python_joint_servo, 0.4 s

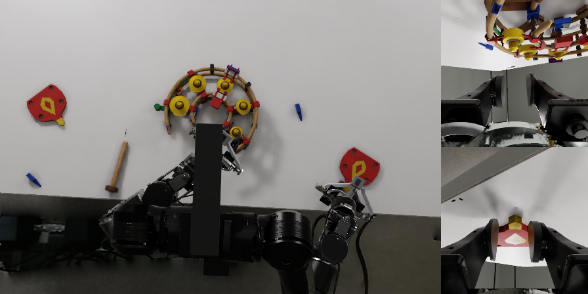R joints -32 15 25 94 28 1 -33, 151 -364 17, 56 -31 -77, 49 87 0, 37. L joints -3 -19 50 115 -8 12 41, 263 -31 140, 71 -50 -50, 60 80 4, 31. Camera 10 -17 1560, 15 1 -99, 7 -100 0
right.servo_j([-0.556, 0.255, 0.440, 1.638, 0.488, 0.026, -0.581])
right.gripper.move(0.037)
left.servo_j([-0.054, -0.336, 0.876, 2.005, -0.133, 0.210, 0.719])
left.gripper.move(0.031)

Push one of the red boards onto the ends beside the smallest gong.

right.servo_j([-0.549, 0.255, 0.429, 1.615, 0.474, 0.036, -0.557])
right.gripper.move(0.038)
